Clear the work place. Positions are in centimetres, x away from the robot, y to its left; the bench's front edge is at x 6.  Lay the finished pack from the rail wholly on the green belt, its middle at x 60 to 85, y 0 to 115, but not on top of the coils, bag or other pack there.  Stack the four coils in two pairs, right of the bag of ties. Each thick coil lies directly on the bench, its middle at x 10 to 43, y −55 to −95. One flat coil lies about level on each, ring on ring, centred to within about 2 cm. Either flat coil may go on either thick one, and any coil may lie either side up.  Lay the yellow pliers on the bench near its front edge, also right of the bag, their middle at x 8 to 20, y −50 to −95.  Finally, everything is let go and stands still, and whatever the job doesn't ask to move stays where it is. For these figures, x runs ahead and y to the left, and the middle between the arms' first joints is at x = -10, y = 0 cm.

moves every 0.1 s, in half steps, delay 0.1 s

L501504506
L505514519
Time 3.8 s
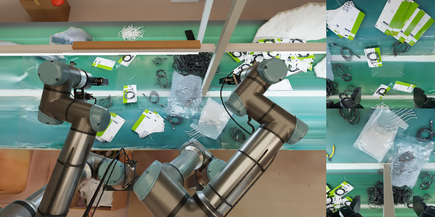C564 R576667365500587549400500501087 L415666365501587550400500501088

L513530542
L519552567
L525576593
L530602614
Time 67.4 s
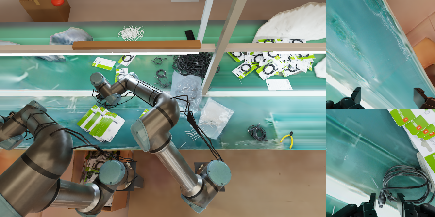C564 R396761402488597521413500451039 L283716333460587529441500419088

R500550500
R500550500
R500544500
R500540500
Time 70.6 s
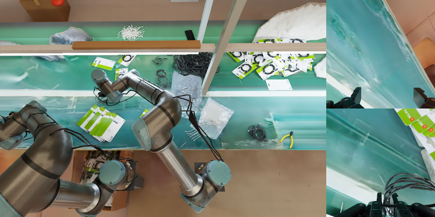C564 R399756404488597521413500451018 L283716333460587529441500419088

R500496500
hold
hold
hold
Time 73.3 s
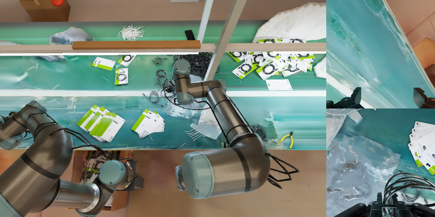C564 R516723384495597522403500477018 L283716333460587529441500419088

R634556335500518502490
R615564342500516502490
R590564364500514500490
R562552400500510500490
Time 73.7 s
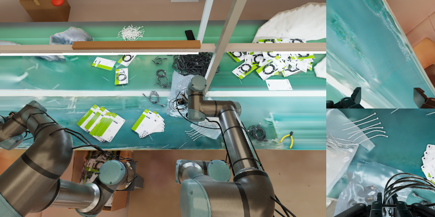C564 R532729365496597522401499484018 L283716333460587529441500419088

R537536435500508500490
R521522462
R510512481
R504506491
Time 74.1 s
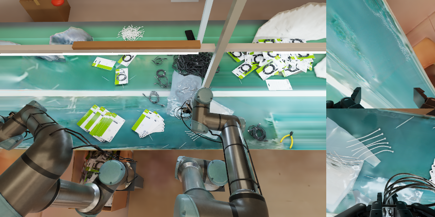C564 R536733357496597522401499487017 L283716333460587529441500419088

R501504496
hold
hold
R511500510
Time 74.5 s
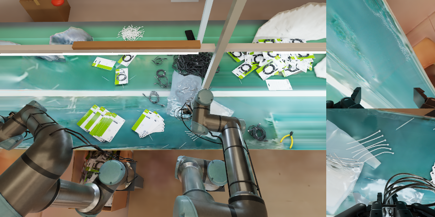C564 R537734357496597522401499488017 L283716333460587529441500419088

R538498536500508500490
R582496574500520500490
R642498615500532500490
R708504648502546500490
R681506622502538500490
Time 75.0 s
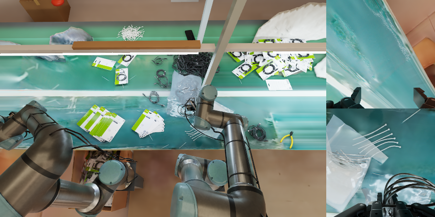C564 R548734366498597522400499497017 L283716333460587529441500419088

R736516631502546500490
R682516593502534500490
R749530597500544500490
R694526569500534500490
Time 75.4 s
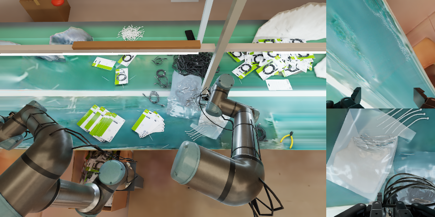C564 R573736381502597523401499514017 L283716333460587529441500419088

R769544569500544500490
R712536548500534498490
R783558537501544498490
R722548521501534498490
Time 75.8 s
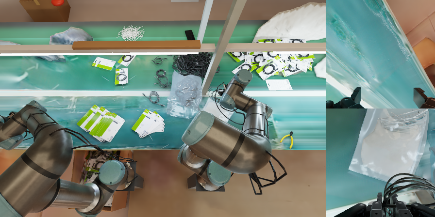C564 R601740388506597522405499530017 L283716333460587529441500419088

R784570500501544498490
R719556493500534500490
R770576468500542500490
R705560470500532500490
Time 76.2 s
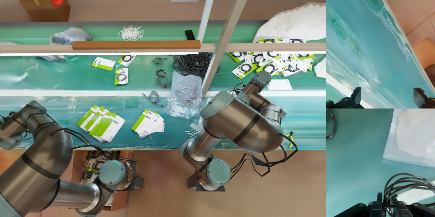C564 R631747389510597521411500546017 L283716333460587529441500419088

R740576447500536500490
R748586428500538498490
R699570438500530498490
R683570432500528498490
